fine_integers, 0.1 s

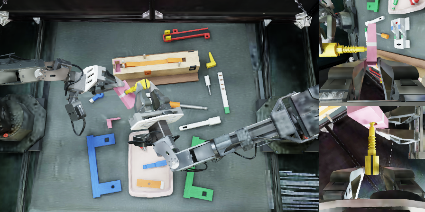R 54 14 289, 91 39 -11, -26 77 59, 25. L 76 91 230, -1 -79 -61, 1 61 -79, 16. Camera -180 -17 993, 25 -1 -97, 1 -100 1
5449,1386,28863,1965,17331,7758,2532,7589,9103,22996,-220,-28120,13858,1564

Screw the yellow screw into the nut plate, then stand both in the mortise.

5425,1823,28246,1994,17231,7835,0,7649,9233,22699,-96,-28158,13752,0
